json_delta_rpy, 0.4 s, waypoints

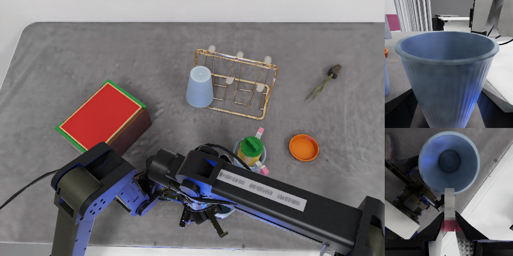R 156 1 150, 0 0 -100, -87 -50 0, 12. L 186 -51 47, -25 -96 -14, -97 25 1, 69. Camera 1 -6 864, 44 3 -90, 2 -100 -3

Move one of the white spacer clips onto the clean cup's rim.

{"right": {"position": {"x": -1.5, "y": 1.0, "z": -5.3}, "rotation": {"roll": 0.1, "pitch": 0.1, "yaw": 0.3}, "grip": 0.00}, "left": {"position": {"x": -0.1, "y": 0.0, "z": 0.1}, "grip": 0.29}}
